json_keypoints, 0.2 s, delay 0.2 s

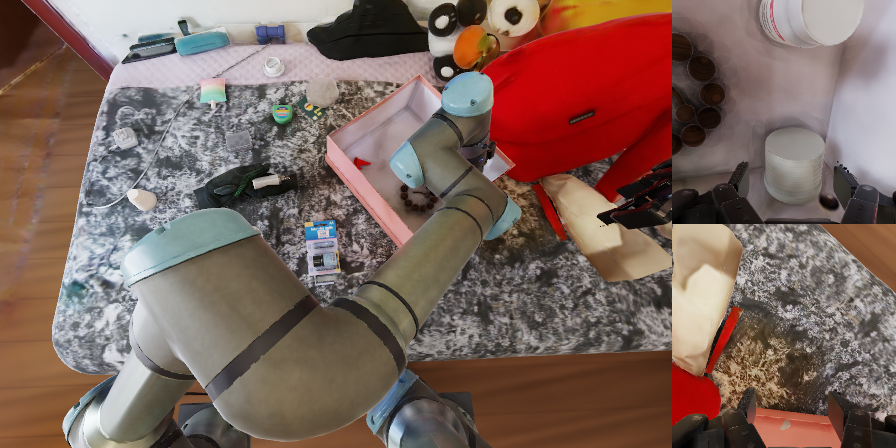R 437 -495 291, -1 -3 -100, -67 74 -2, 61. L 583 -375 71, -8 -44 -90, 60 -74 31, 71. Camera 304 -16 713, 26 -2 -97, -3 -100 2
{"right": {"points": [438.2, -491.2, 411.0, 464.2, -525.2, 291.8, 409.7, -465.1, 290.4]}, "left": {"points": [593.2, -322.3, 178.8, 610.9, -408.6, 85.4, 555.9, -341.1, 57.4]}}

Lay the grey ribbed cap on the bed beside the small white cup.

{"right": {"points": [438.2, -491.2, 411.0, 464.5, -525.5, 291.8, 409.5, -464.9, 290.4]}, "left": {"points": [590.4, -335.1, 152.9, 609.9, -421.9, 60.3, 556.7, -354.2, 30.5]}}
